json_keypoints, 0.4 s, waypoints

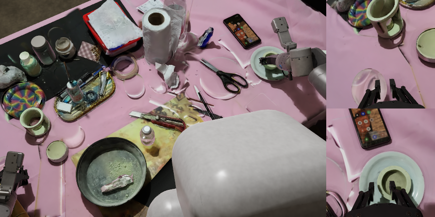R 575 -388 65, 59 -5 -80, 3 -100 8, 30. L 335 524 50, 75 6 -66, -23 -90 -36, 19. Camera 5 113 1034, 41 -8 -91, -19 -98 0
{"right": {"points": [503.9, -382.2, 161.3, 574.4, -363.7, 62.8, 575.7, -413.2, 66.9]}, "left": {"points": [245.2, 516.3, 128.3, 330.8, 505.9, 42.6, 340.1, 541.5, 56.5]}}

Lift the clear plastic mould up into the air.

{"right": {"points": [483.9, -380.9, 192.9, 554.5, -362.2, 94.4, 556.0, -412.2, 98.8]}, "left": {"points": [247.6, 525.0, 104.8, 332.9, 514.6, 18.7, 342.2, 550.2, 32.6]}}
